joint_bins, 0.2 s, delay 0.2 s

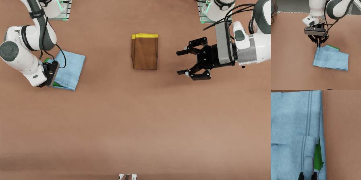R joints 35 16 -24 -131 10 140 -73, 498 -427 78, -9 -1 -100, 97 -24 -8, 12. L joints -16 6 3 -107 -67 112 104, 565 172 425, -2 -88 -47, -100 2 1, 70. Camera 873 28 1040, -32 -1 -95, -2 100 0

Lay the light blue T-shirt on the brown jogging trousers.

136 125 131 144 119 101 139 0 128 128 128 128 128 128 128 203
